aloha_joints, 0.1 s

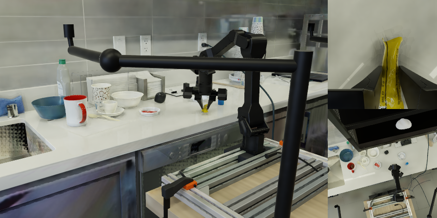R joints -10 94 63 -42 12 37, 334 -93 23, 23 -26 -94, -75 -66 0, 17. Camera -594 855 397, 76 -59 -28, -61 -79 0
[-0.167, 1.641, 1.098, -0.741, 0.216, 0.649, 0.20]

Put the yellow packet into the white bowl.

[-0.158, 1.618, 1.126, -0.791, 0.234, 0.662, 0.14]
